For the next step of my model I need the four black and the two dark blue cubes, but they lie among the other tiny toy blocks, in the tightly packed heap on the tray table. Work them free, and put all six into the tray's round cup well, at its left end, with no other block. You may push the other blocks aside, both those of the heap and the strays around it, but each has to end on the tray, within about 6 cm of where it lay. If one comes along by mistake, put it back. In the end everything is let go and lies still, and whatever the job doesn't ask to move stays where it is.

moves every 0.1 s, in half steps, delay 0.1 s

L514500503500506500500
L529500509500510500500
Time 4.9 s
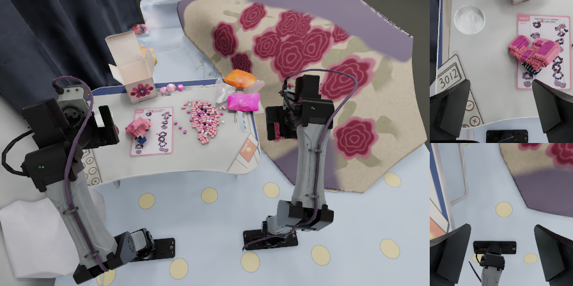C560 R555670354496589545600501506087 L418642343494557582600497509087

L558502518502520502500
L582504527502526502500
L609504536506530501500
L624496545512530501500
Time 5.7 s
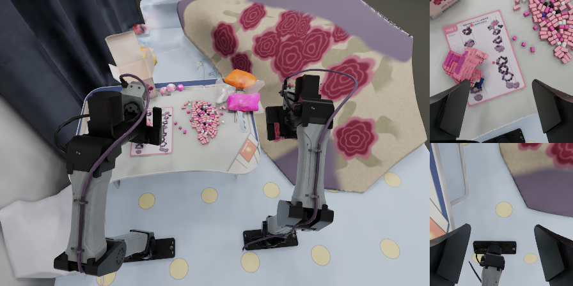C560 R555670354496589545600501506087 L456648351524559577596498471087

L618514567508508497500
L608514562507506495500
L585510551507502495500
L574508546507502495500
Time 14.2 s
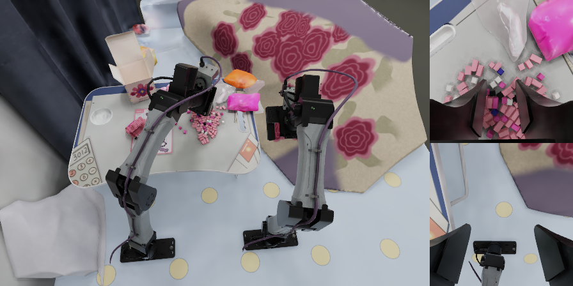C560 R555670354496589545600501506087 L493669387545562563583497444040

L508478515511500495500
L507482513508500497500
L503486508506500497500
L502490504
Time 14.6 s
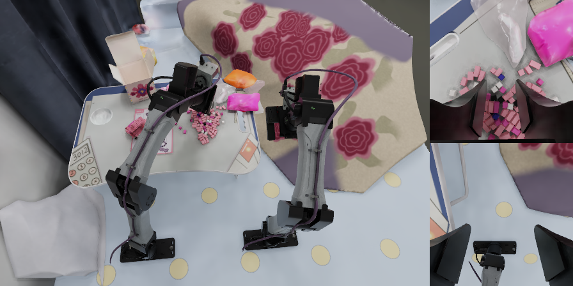C560 R555670354496589545600501506087 L494668389546560566583498444040

L500494502
hold
hold
hold
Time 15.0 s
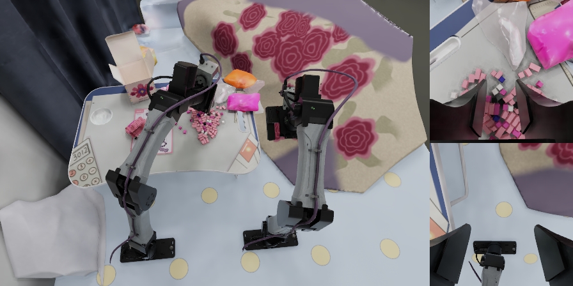C560 R555670354496589545600501506087 L494667389547558566583498444040

hold
L509498507502484498476
L516498516507472495476
L516500518507472495485
L511506513502480496500
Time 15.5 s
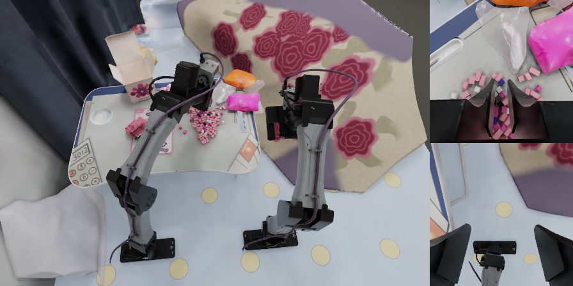C560 R555670354496589545600501506087 L496665391543555571586499449016

L499514508498486500500
L493520505496490502500
L496520504496492502500
L498522502496494502500
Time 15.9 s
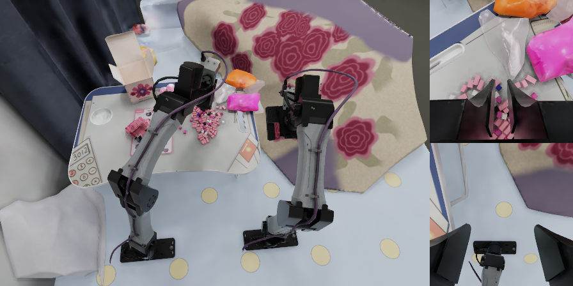C560 R555670354496589545600501506087 L496664392541554574588498453016

L500522500
L500526498494498503500
L502522496
L500522496494502503500
